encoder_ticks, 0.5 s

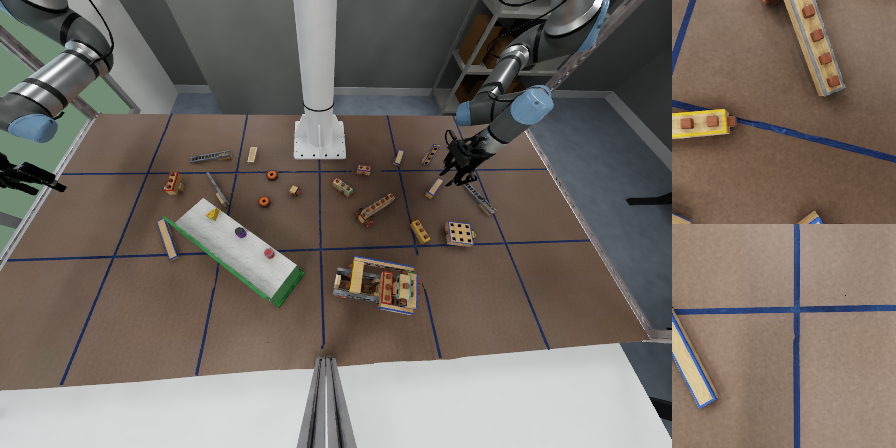R joints 96 -95 96 -95 141 -7, 453 -828 238, 3 12 -99, 1 -99 -12, 88. L joints -58 -86 -118 -104 -135 28, 406 472 198, -3 -17 -99, -97 -23 7, 46. Camera 857 1 809, -41 7 -91, 6 100 5
3137,972,3143,971,3651,1966,88,1388,1074,710,863,512,2370,46

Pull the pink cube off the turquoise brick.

3137,972,3143,971,3651,1966,88,1428,1044,712,866,521,2423,47
